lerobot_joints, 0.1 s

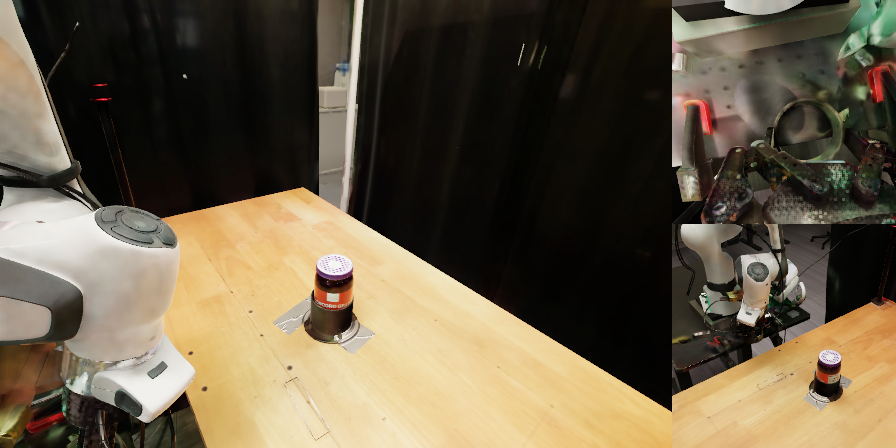R joints 23 10 -11 -172 28 162 -9, 188 32 -3, -34 6 -94, 14 99 1, 89. Camera 307 -314 472, 50 73 -47, 84 -54 5
{"j1.pos": 22.5, "j2.pos": 9.7, "j3.pos": -10.8, "j4.pos": -171.9, "j5.pos": 28.1, "j6.pos": 161.5, "j7.pos": -8.8, "grip.pos": 100}

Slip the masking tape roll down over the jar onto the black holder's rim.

{"j1.pos": 21.1, "j2.pos": 10.3, "j3.pos": -9.8, "j4.pos": -172.2, "j5.pos": 28.4, "j6.pos": 162.7, "j7.pos": -10.2, "grip.pos": 100}
